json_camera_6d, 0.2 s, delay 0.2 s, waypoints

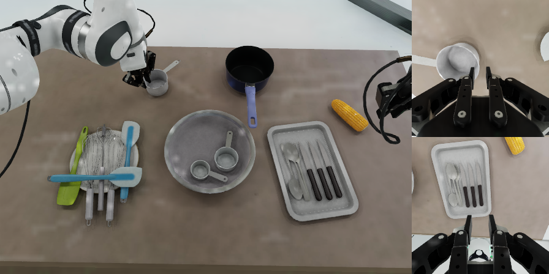R 389 -53 559, 0 45 89, 100 -4 2, 27. L -203 -184 882, 1 40 92, -55 77 -33, 23. Camera 790, 0 -45 -89
{"right": {"position": [0.389, -0.053, 0.559], "rotation": [-0.046, -0.893, 0.448, 0.999, -0.041, 0.021], "gripper": 0.027}, "left": {"position": [-0.203, -0.184, 0.882], "rotation": [0.838, 0.496, -0.227, -0.545, 0.771, -0.328], "gripper": 0.023}}

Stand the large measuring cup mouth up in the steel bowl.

{"right": {"position": [0.389, -0.054, 0.559], "rotation": [-0.041, -0.895, 0.445, 0.999, -0.036, 0.021], "gripper": 0.027}, "left": {"position": [-0.202, -0.183, 0.887], "rotation": [0.836, 0.489, -0.250, -0.548, 0.767, -0.333], "gripper": 0.023}}
